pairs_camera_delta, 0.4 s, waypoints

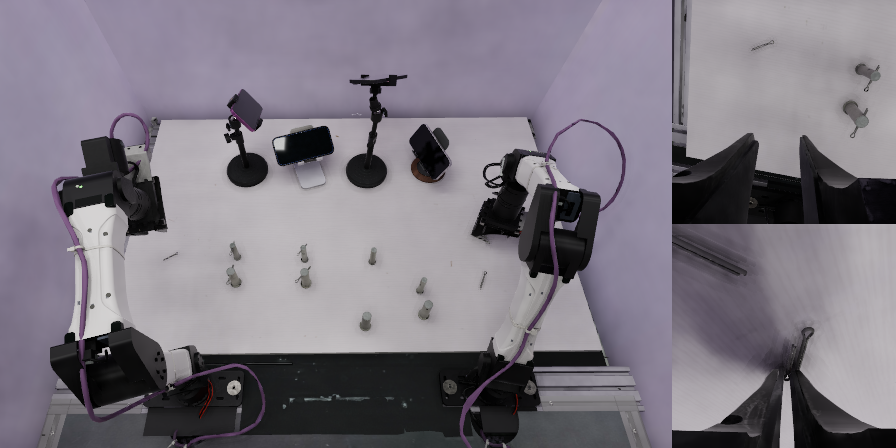R 358 18 1095, 0 62 78, -41 72 -57, 5. L -360 3 863, -11 4 99, 98 -18 11, 30. Camera 960, 0 -52 -85

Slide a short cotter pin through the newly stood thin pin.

R: position x=-34 y=-20 z=-43 rotation rx=+6.0 ry=-13.3 rz=-21.1 grip=-5 | L: position x=+0 y=+0 z=+0 rotation rx=+0.1 ry=+0.0 rz=+0.0 grip=+1
